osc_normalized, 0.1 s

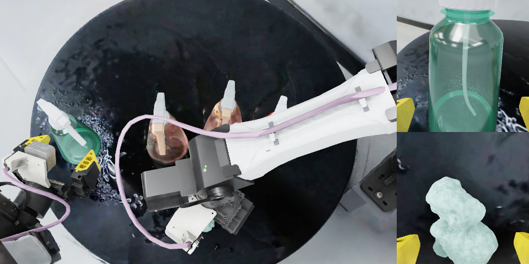R 188 32 33, -1 -2 -100, 97 26 -1, 81. L 438 183 57, 51 -84 -19, -85 -53 5, 94. Camera 92 143 721, 30 -24 -92, -63 -78 0

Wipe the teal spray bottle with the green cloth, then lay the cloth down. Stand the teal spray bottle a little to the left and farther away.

[0.000, 0.004, 0.079, 0.003, -0.002, 0.000, -0.73, -0.035, 0.064, 0.038, 0.017, 0.004, 0.080, -1.00]
